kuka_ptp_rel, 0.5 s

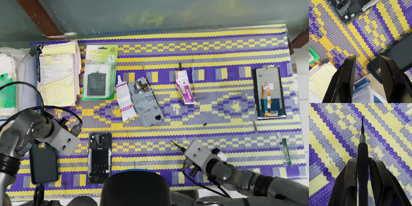R joints -13 -96 61 -47 52 2 -11, 142 -127 45, 40 51 -76, 78 -62 -1, 13. L joints -86 103 -81 -14 -14 -18 -78, 203 233 120, -8 -11 -99, -81 59 0, 28. Camera 109 -22 937, 21 -1 -98, -4 -100 0

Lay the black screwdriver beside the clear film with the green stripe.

R: PTP_REL {A1 0.67, A2 -4.01, A3 -0.38, A4 4.59, A5 3.50, A6 -5.95, A7 3.52}
R: GRIP(6.8)
L: GRIP(29.5)
